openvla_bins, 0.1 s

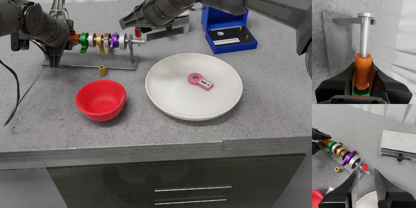R -25 -183 644, -39 1 92, 84 -40 37, 28. L -218 -165 734, 10 -3 99, 6 -100 -3, 24. Camera 480, -2 -69 -72

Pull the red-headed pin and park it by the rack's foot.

128 128 127 128 128 128 71 128 128 128 128 128 128 0
